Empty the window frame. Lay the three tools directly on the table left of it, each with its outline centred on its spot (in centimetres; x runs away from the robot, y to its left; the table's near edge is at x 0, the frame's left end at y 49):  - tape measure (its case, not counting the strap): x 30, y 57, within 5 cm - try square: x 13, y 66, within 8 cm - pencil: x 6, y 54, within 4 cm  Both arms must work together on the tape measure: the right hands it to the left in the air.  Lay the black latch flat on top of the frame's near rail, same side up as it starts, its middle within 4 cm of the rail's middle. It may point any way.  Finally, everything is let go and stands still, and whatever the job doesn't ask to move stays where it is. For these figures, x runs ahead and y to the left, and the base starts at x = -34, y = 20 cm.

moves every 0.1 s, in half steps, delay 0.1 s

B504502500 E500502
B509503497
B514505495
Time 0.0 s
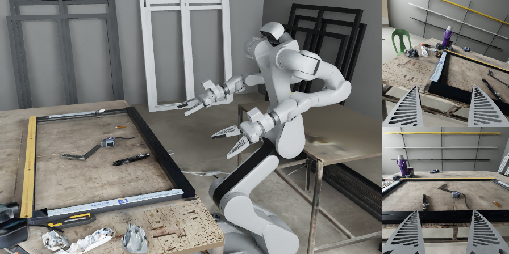C520 R487659757412537471469500595119e647616788 L529659635412539471459469586119e678615700 E500542

B518506494
B520507493
B521507493
B521508493
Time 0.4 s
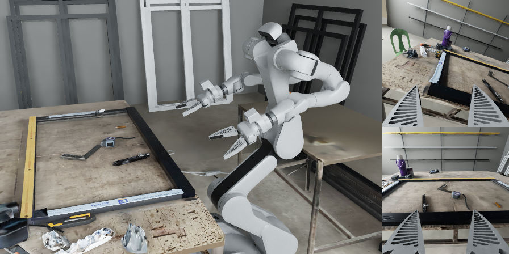C520 R484659756411537472470500595119e645616785 L525659634412539472459469586119e675615697 E500542

B521508493
B521508493
B521508493
B521507493
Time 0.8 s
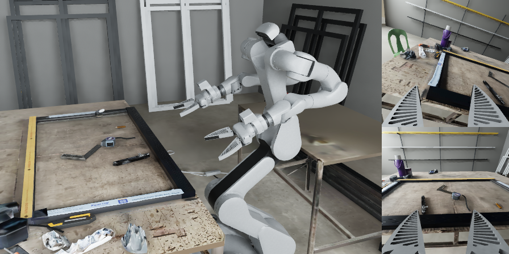C520 R481659754411537473471500596119e642616781 L520659631412539474461469587119e671615692 E500542

B521507493
B521507493
B521508493
B521508493
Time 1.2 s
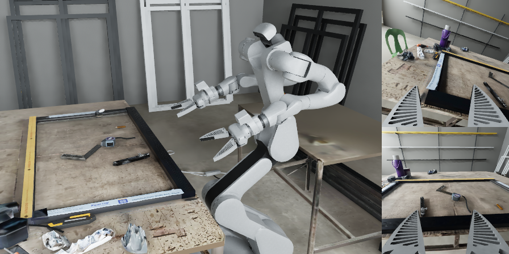C520 R477659752411537475473500596119e639616777 L515659629411539475462469587119e667615688 E500542

B521508493
B521508493
B521508493
B521508493
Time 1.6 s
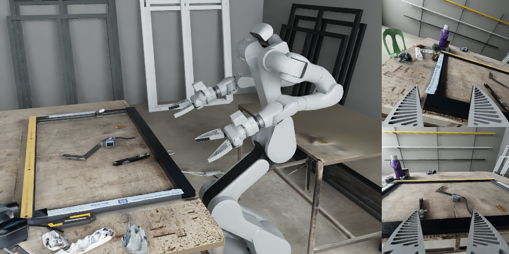C520 R474659750410537476474500597119e636616773 L510659627411539476463469588119e663615684 E500542

B521508493
B521507493
B521507493
B521507493
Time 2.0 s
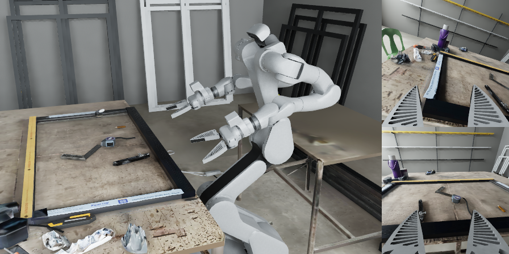C520 R470659749410537477475500597119e632616769 L505659625411539477464469588119e658615679 E500542

B521508493
B520508493
B520508493
B520508493
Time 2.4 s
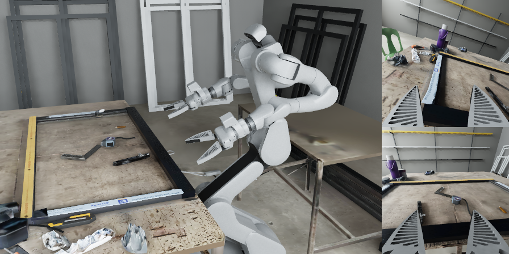C520 R467659747410537478477500597119e629616765 L499659622410539479466469589119e654615675 E500542

B521508493
B521508493
B521508493
B521508493
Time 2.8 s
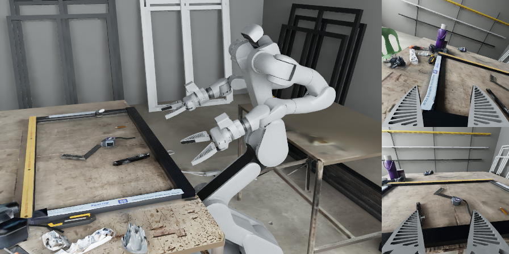C520 R464659746409537480478500598119e626616761 L494659620410539480467469589119e649615671 E500542

B521507493
B521507493
B521507493
B521508493
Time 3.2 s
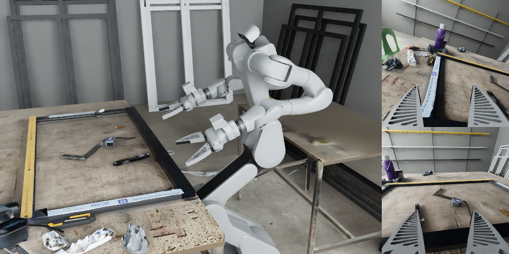C520 R460659744409537481479500598119e623616757 L489659618410539481468469590119e645615666 E500542

B521508493
B521508493
B521508493
B521508493
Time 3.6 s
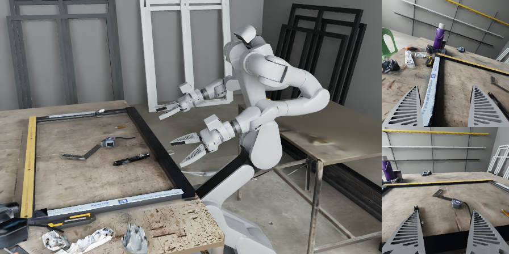C520 R456659743409537482481500598119e619616754 L484659617409539483469469590119e640615662 E500542

B521508493
B516506495
B511505497
B507503498
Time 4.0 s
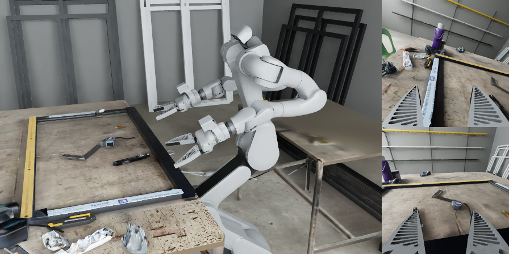C520 R453659741408537483482500598119e616616750 L479659615409539484471469591119e636615659 E500542

hold
hold
hold
hold
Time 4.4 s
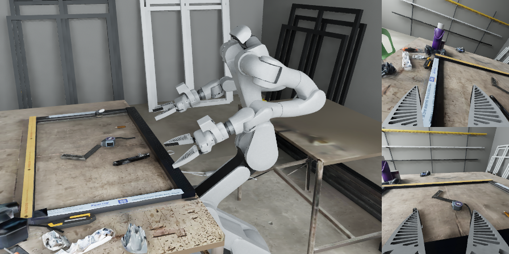C520 R452659741408537484482500598119e615618750 L478659614409539484471469591119e634615658 E500542

hold
R478504510501492494470
R457506523503486486470
R436500525505480485486
R427496521505478485500
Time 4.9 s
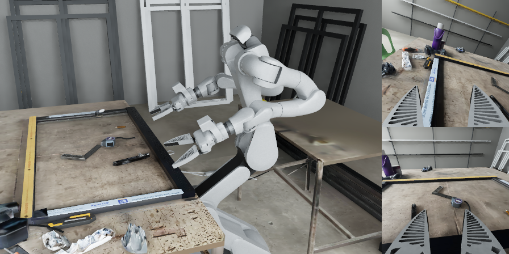C520 R450661744412543480478500598085e609626752 L478659614409539484471469591119e634615658 E500542

R432492516505480487500
R432496518506480487500
R427502523507476483500
R439500521506482487500e358504608
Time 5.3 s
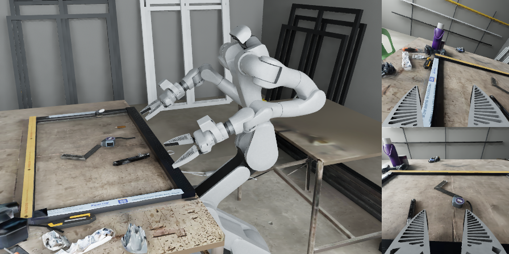C520 R437664749423555468462501592087e573649771 L477659614409539484471469591119e634615658 E500542

R437500523511480486500e370472610
R434512526516476481500
R447504523512482488500
R447502521512482488500
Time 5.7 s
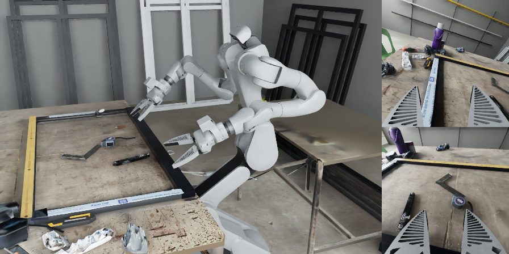C520 R426666752436566461448500586087e546645792 L477659614409539484471469591119e634615658 E500542

R443516514514474480500
R427512523520472481500e382380586
R424508527521472484500e385368570
R426508529523472484500
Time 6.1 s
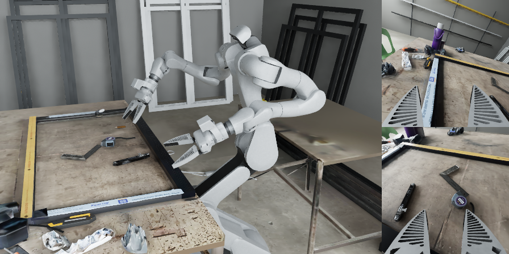C520 R417672753454578457433503574087e527629804 L477659615409539484471469591119e634615658 E500542

R424498525523472486500
R415482521524474492500
R408478512525472494500e376460453
R409482496525468494500e374470434
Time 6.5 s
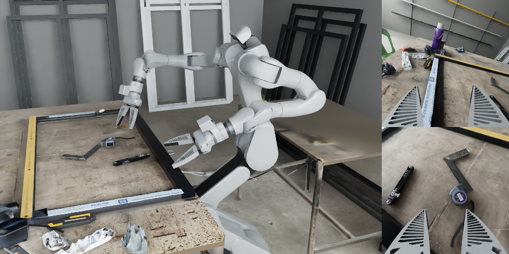C520 R410681755475589462421503561087e507613807 L477659615409539484471469591119e634615658 E500542

R412484480523466494500e378470425
R429470479514476499500e414468446
R440466475509484504500
R460494485512486500500
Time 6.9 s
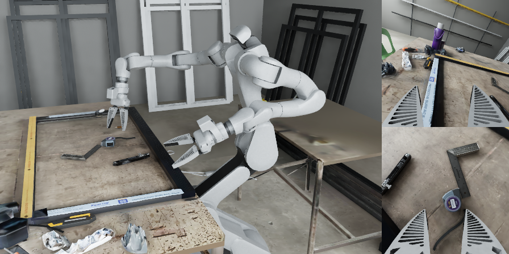C520 R399683754487595472411501545087e489609796 L477659614409539484471469591119e634615658 E500542

R471506478511484496500
R475500481509486498500e461474468
R481500484506490499500e471470478
R474488489506494503500
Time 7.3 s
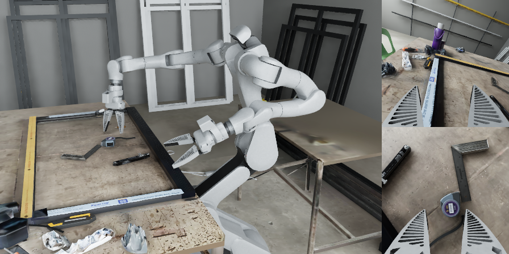C520 R396686751493597478407501536087e482607789 L477659614409539484471469591119e634615658 E500542

R479492490506494501500
R487500492504494499500
R489500494504494499500e484476489
R491502496504496499500e485472493
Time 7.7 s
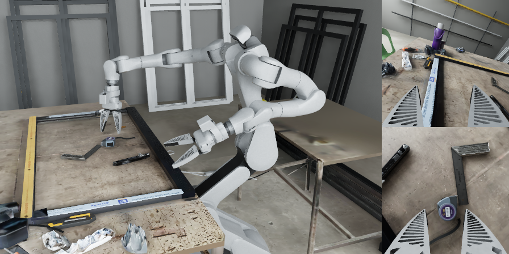C520 R394687749495598482405501531087e478604785 L477659614409539484471469591119e634615658 E500542

R479486494504496503500
R485490495
R492496497
R496496501e499488504
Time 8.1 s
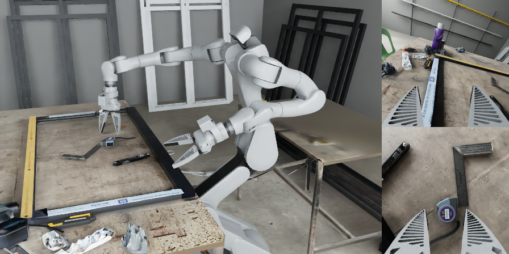C520 R393687748495598483404500529087e476601784 L477659614409539484471469591119e634615658 E500542

R497496504e499488504
R491490502
R493494503
hold
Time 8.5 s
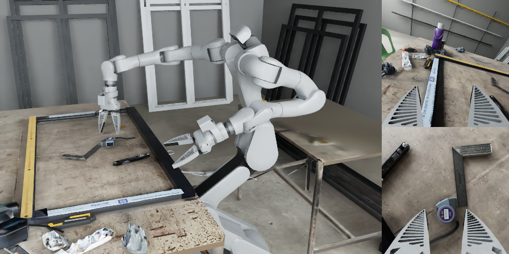C520 R392687748495598483404500529087e476600784 L477659614409539484471469591119e634615658 E500542

hold
hold
hold
hold
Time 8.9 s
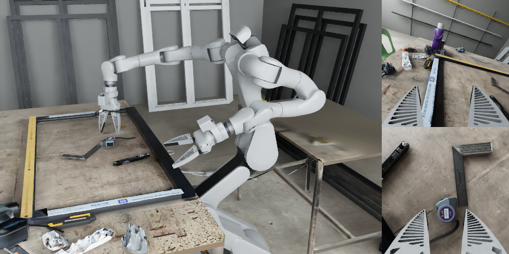C520 R392687748495599484404500529087e476600784 L477659614409539484471469591119e634615658 E500542

R499520504
R499542506
R503556505
R504556499
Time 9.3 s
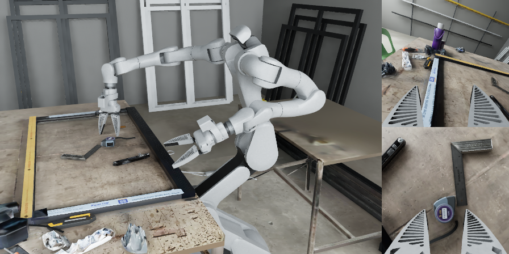C520 R391691750494599484404499529087e476602783 L477659614409539484471469591119e634615658 E500542

R505544497e500506498
R505534495e500498500
R494512499
R496506497
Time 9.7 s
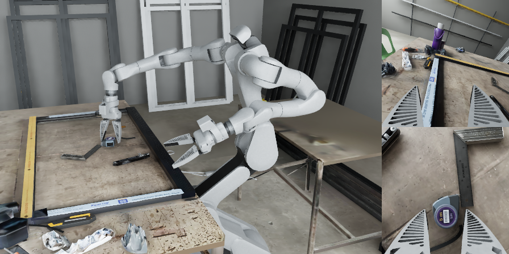C520 R392700750495599484404500529087e476604783 L477659614409539484471469591119e634615658 E500542

R501506496500500500460
R503504496500500500460
R502504498500500500460
R502504498500500500460
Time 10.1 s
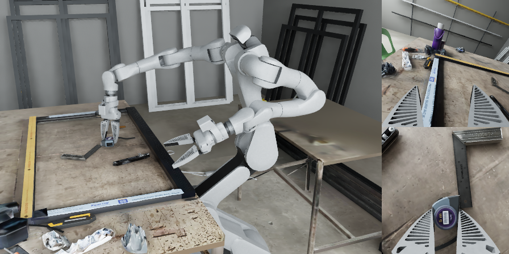C520 R392700750494598484404500529056e476604782 L477659614409539484471469591119e634615658 E500542

R502504498500500500460
R502504498500500500460
R504482499
R504460499
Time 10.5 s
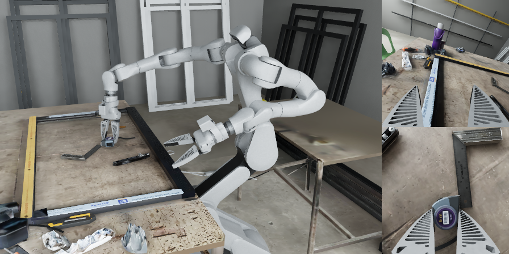C520 R392700750494598484404500529056e476603783 L477659614409539484471469591119e634615658 E500542

R500428500
R498410502
R496438501
R496474501e495478503
